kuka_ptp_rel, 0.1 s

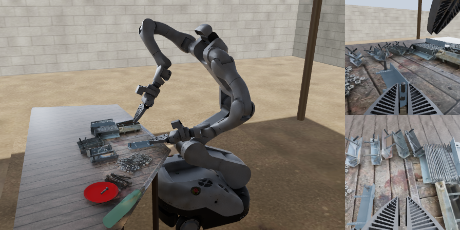R joints 72 -14 -145 -146 161 46 -49, 439 -54 140, 55 2 -84, 3 -100 0, 12. L joints 60 62 68 -115 -24 -25 42, 372 69 34, 88 -40 -26, -42 -91 0, 14. Base. Camera 839 1794 854, -31 -89 -34, -94 33 0

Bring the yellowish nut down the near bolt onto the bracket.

R: GRIP(13.4)
L: PTP_REL {A1 -0.01, A2 -0.14, A3 0.02, A4 0.23, A5 0.00, A6 -0.09, A7 -0.06}
L: GRIP(0.0)
